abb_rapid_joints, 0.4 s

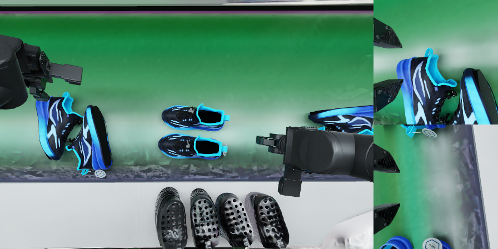R joints 38 -155 1 -129 13 -1 19, 339 -284 153, 13 -8 -99, 11 99 -7, 52. L joints 66 138 36 -81 17 28 -63, 514 459 182, -4 36 -93, -100 3 6, 53. Camera 306 -7 850, 13 0 -99, 0 -100 0
T_ROB_R: MoveAbsJ [38.2,-154.8,0.8,-129.2,13.1,-1.3,19.5], vmax, fine, tool0;
T_ROB_R: g_MoveTo 52.3;
T_ROB_L: MoveAbsJ [66.2,137.8,36.0,-80.8,16.9,28.3,-62.8], vmax, fine, tool0;
T_ROB_L: g_MoveTo 53.0;

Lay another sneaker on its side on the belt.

T_ROB_R: MoveAbsJ [40.4,-154.7,-6.1,-143.7,14.2,20.5,28.1], vmax, fine, tool0;
T_ROB_R: g_MoveTo 53.9;
T_ROB_L: MoveAbsJ [64.5,132.6,37.5,-78.4,18.3,19.5,-62.9], vmax, fine, tool0;
T_ROB_L: g_MoveTo 54.0;
